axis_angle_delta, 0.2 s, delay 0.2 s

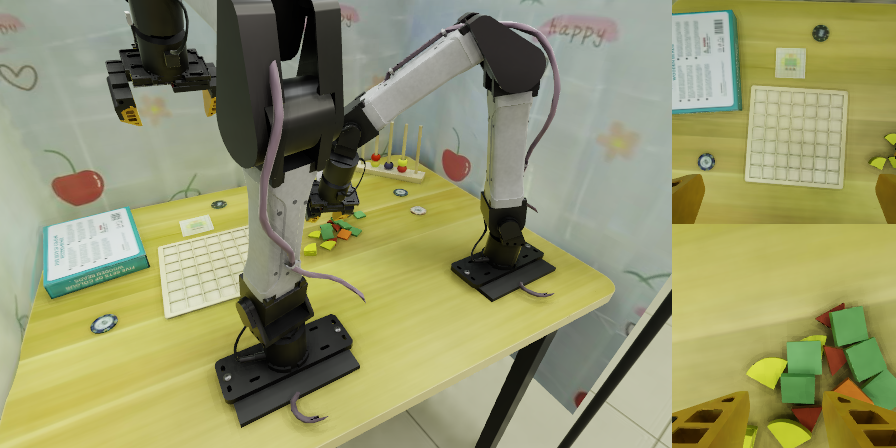R 256 33 57, 43 -1 -90, -21 -97 -9, 40. L 274 281 312, 47 2 -88, 2 -100 -2, 94. Camera -331 327 474, 73 -40 -56, -48 -88 0

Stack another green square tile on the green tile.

right position: 0.2 0.0 -1.6; rotation: -0.79 0.62 0.01 2.6; gripper: 4.1
left position: 0.0 0.0 0.0
